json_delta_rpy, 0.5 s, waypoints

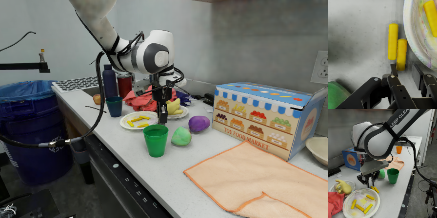R 596 139 21, -2 2 -100, 59 81 0, 30. Camera 163 -340 351, 63 68 -37, 73 -69 -2

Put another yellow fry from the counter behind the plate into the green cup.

{"arm": {"position": {"x": -8.4, "y": 1.8, "z": -6.5}, "rotation": {"roll": -1.2, "pitch": -0.9, "yaw": -0.4}, "grip": 0.32}}
